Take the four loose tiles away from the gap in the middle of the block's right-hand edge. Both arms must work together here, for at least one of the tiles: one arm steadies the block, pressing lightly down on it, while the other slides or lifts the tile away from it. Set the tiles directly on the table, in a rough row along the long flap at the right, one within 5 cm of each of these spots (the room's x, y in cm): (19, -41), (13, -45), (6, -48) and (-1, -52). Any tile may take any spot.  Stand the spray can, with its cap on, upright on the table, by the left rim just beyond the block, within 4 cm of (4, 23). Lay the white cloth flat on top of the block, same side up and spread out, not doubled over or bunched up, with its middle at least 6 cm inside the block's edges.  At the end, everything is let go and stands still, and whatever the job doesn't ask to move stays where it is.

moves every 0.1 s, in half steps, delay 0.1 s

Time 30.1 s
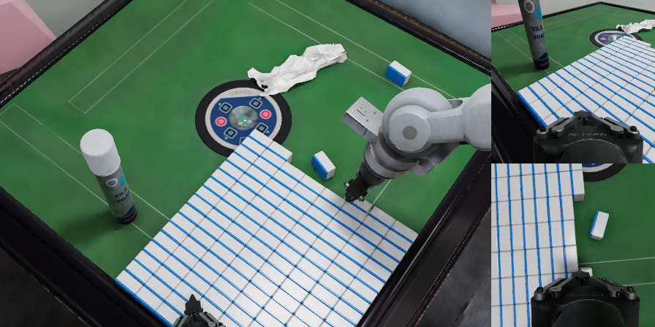C560 R547739373483598512569503573000e635622343 L479741327488560579599499516000e434680196

R506494505
R499496502
R498498504
R497496505
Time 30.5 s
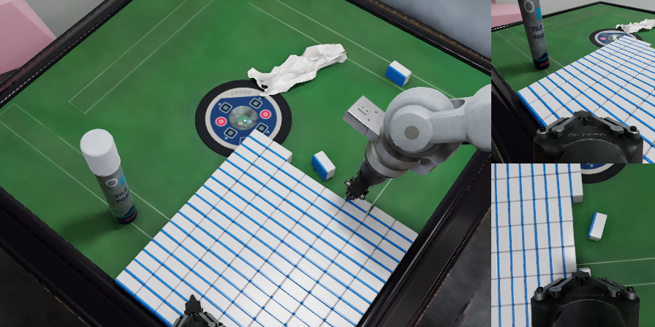C560 R547739373483598513569503573000e635622343 L479741327488560579599499516000e434680196

R498498504
R498498504
R498498504
R500498504
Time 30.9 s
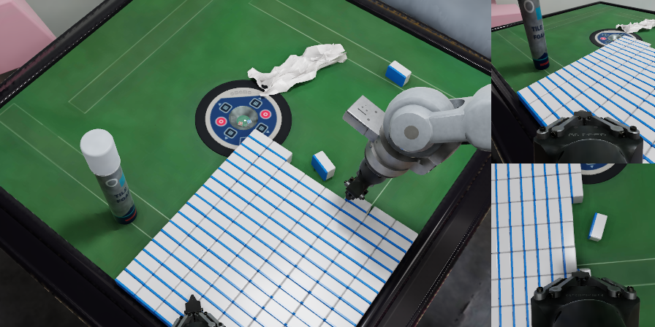C560 R547739373483598513569503573000e635622343 L479741327488560579599499516000e434680196

R500496504
R499484506505500503500 L500500500
R496474509510502507500 L500498500
R497476505510502507500
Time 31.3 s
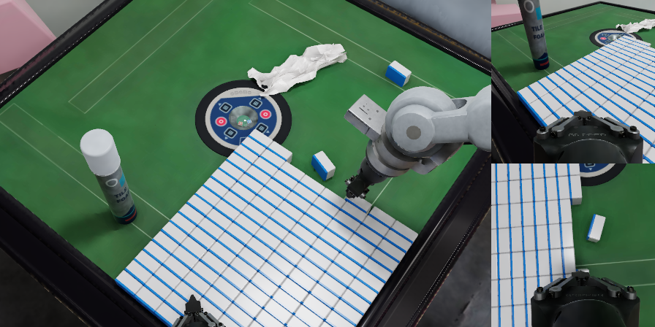C560 R547737374482597515569502572000e636622342 L479741327488560579599499516000e434680196

R497484507505502504500
R494490513503500504500
R494492517503500504500
R497494516
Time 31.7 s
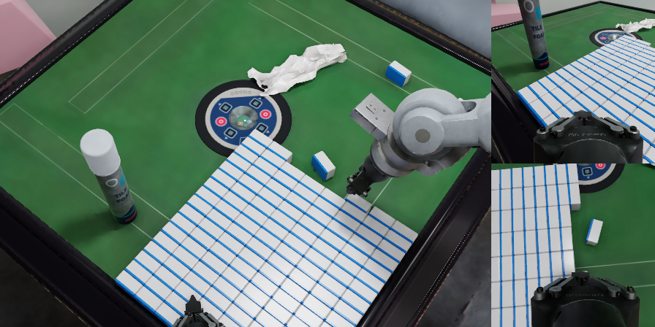C560 R547735374479596518569501572000e639622339 L479741327488560579599499516000e434680196

R497494516504502502500
R496494518
R495494520505502503500
R494494517
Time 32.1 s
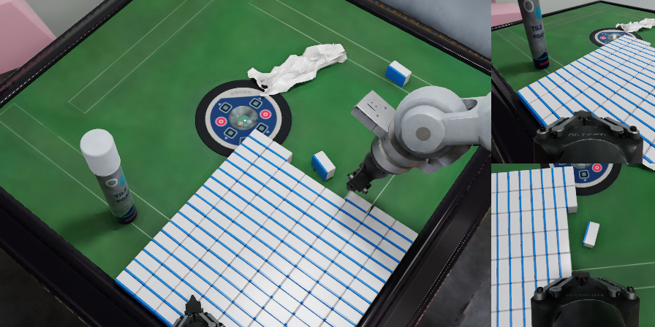C560 R547735377479596520570501571000e639622339 L479741327488560579599499516000e434680196

R496494509
R497496507
R497496507
R497496505
R496496505
R496496505
R496496505
R496496505
R496496505
R496496505
R498496504
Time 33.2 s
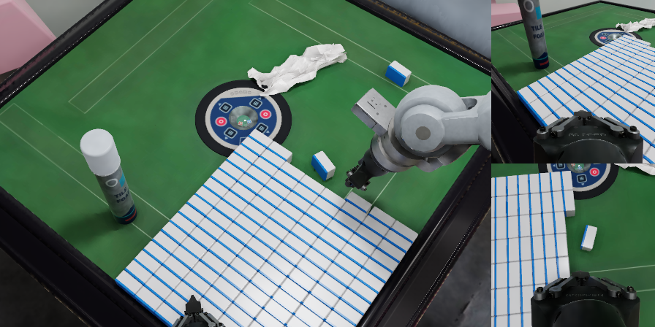C560 R546734378478595520570501571000e639622339 L479741327488560579599499516000e434680196

hold
hold
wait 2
R501512503 L500502500
R499524502496500498500 L500508500
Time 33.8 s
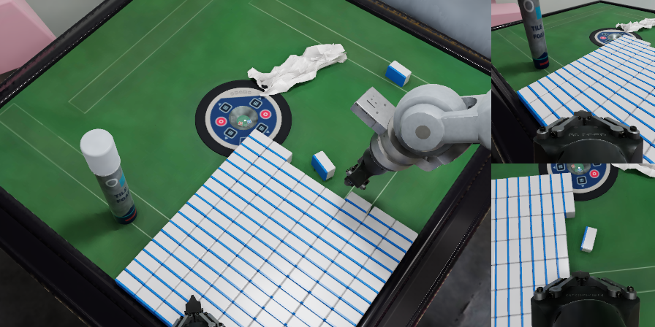C560 R546734378478595521570500571000e638622340 L479741327488560579599499516000e434680196

R500534500 L500512500
R500534500497500496500 L499516497
R503534499497500496500 L500516496
R501532498 L501514494
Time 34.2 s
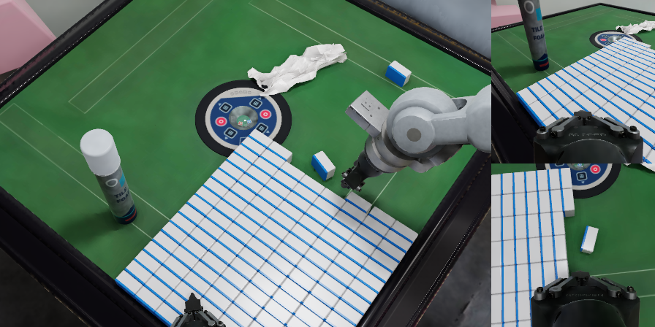C560 R545739379479596520570501571000e636622342 L479741328488559580599498516000e435680196

R507522494 L502514492
R514514489 L502514492
R516508485 L502514492
R517508483 L502514492
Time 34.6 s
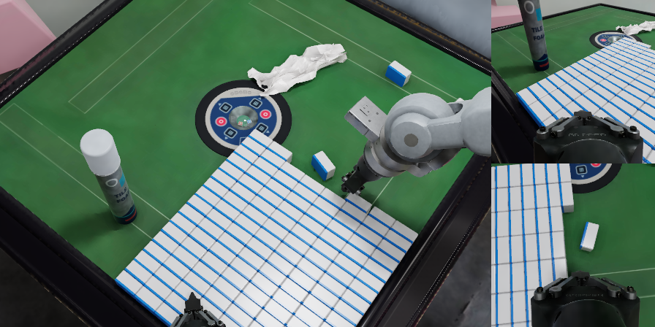C560 R546742379480596519570501571000e635622343 L479741328488559580599498516000e435680196

R514506484 L502514492
R516506485 L502514492
R514506493496506498500 L502514492
R513506501496514498500 L502514492
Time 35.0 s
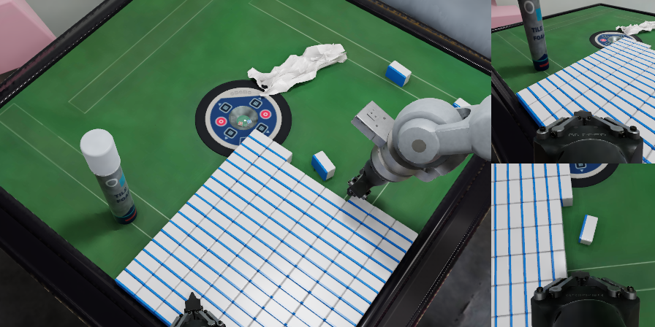C560 R549743377480596519571501571000e636622342 L479741328488559580599498516000e435680196

R515506505499518497500 L502514492
R517506506499518497500 L502514492
R516506503498518499500 L502514492
R518506504498518499500 L502514492
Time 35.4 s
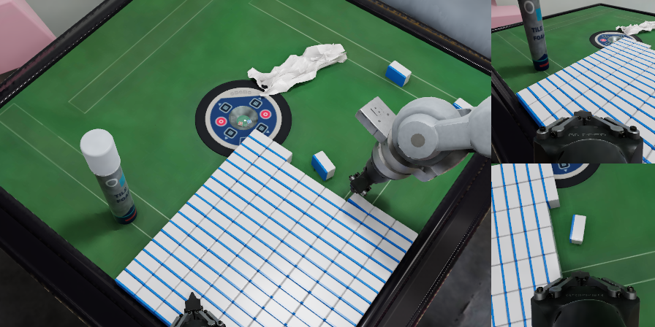C560 R551743379483596521580501560000e636622342 L479741328488559580599498516000e435680196

R520506505498518499500 L502514492
R519504507498518499500 L502514492
R520504505500520500500 L502514492
R520504505500520500500 L502514492
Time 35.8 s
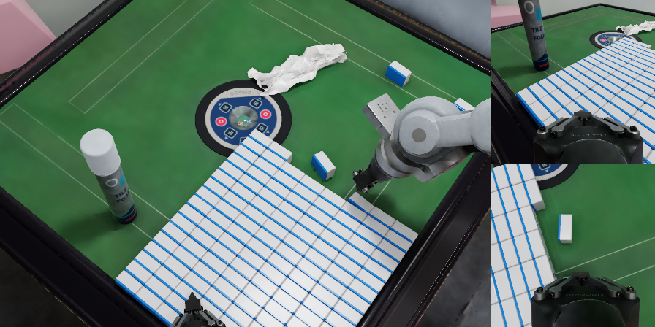C560 R554743381485596523586501551000e637622341 L479741328488559580599498516000e435680196

R511500510498510499500 L502514492
R501496521 L502514492
R496472518504506502514 L502514492
R496450505509510504505 L502514492
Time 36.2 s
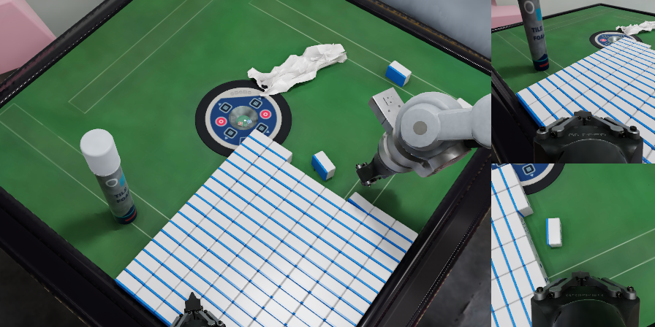C560 R556741384487596524590501544002e638622340 L479741328488559580599498516000e435680196

R496464494507506503500 L502514492
R496482476507510503510 L502514492
R498492466509514504514 L502514492
R500496453507512503511 L502514492
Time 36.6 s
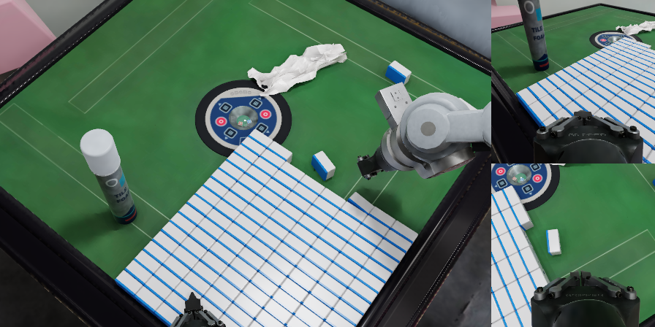C560 R555735382487594533593501536013e641621338 L479741328488559580599498516000e435680196

R503500466505508503500 L502514492
R500500471504506502514 L502514492
R505502476504506502514 L502514492
R502502477504506502510 L502514492
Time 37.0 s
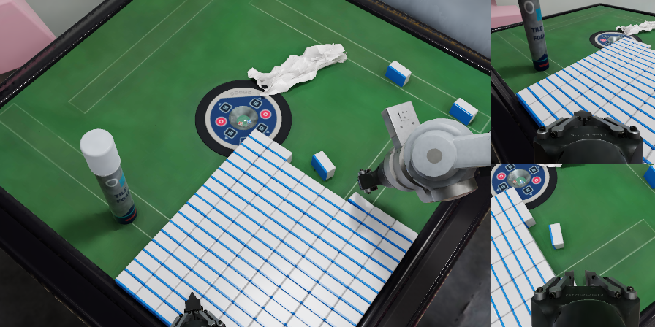C560 R555734378487592537595501531023e642621336 L479741328488559580599498516000e435680196

R505502480502506501500 L502514492
R502502481502504501500 L502514492
R502502481502504501500 L502514492
R503502479502504501500 L502514492
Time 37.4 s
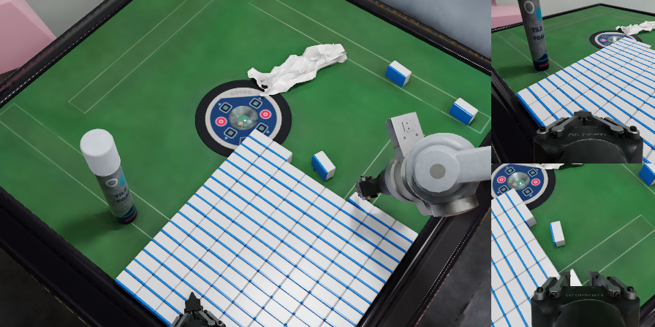C560 R555734375487591540596502527029e642621336 L479741328488559580599498516000e435680196

R503502484503504499500 L502514492
R503504488 L502514492
R500504491 L502514492
R501502494 L502514492
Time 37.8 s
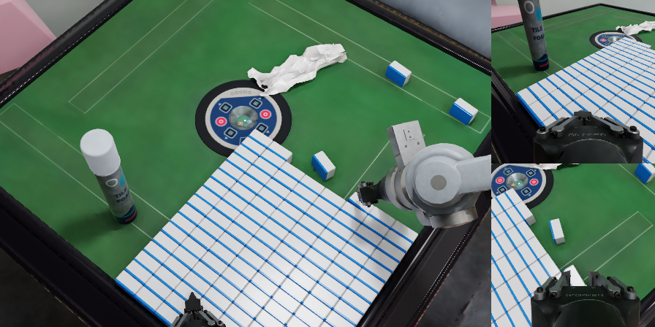C560 R555734373488590542597501525029e642621336 L479741328488559580599498516000e435680196

R503502495 L502514492
R502504496 L502514492
R502504496 L502514492
R502504496 L502514492
R502504496 L502514492
R502504496 L502514492
L502514492
L502514492
L502514492
L502514492
R497498505489500495500 L502514492
R496496509480498491500 L502514492
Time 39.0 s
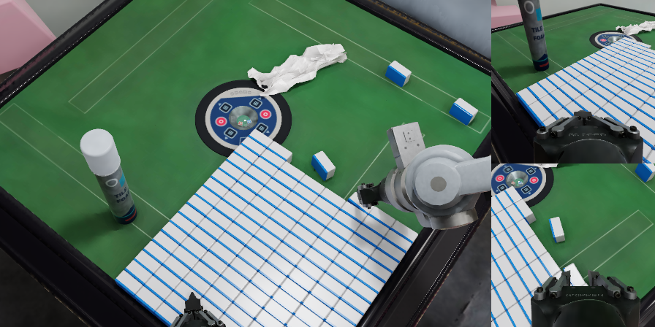C560 R556735371490592537597500525029e641621338 L479741328488559580599498516000e435680196

R487488527480498491500 L502514492
R487490527481500489500 L502514492
R487492527481500489500 L502514492
R488494525479498488500 L502514492
